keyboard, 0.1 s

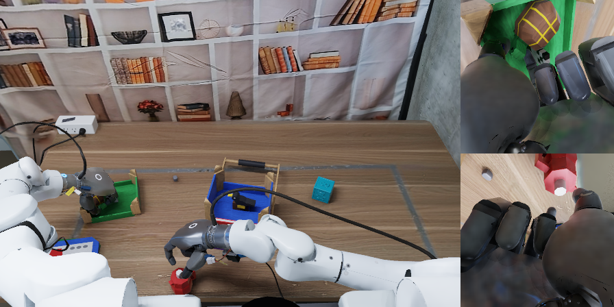R -138 862 507, -22 97 -14, 55 0 -84, 32, tips -62 -142 232, -59 -184 231, -28 -136 138, -7 -141 132, 7 -152 120. L -407 938 767, -27 94 19, 55 -1 83, 23, tips -63 150 220, -63 182 219, -32 148 126, -15 158 120, 5 162 111. Camera 963, -1 68 73, 100 1 0

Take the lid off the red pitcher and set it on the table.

R> f3 q1 z2 L> z2
